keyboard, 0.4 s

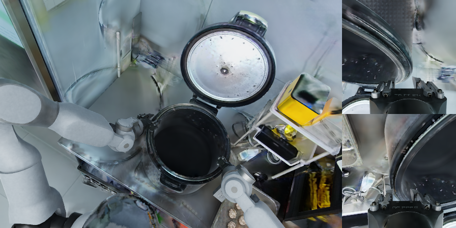R 417 905 333, 24 77 59, -82 -17 55, 39. L 106 898 509, 49 60 63, -83 12 54, 39. Camera 1196, 16 85 51, 98 -19 0

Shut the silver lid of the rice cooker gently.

R> d1 r15 w2 L> r9 w1
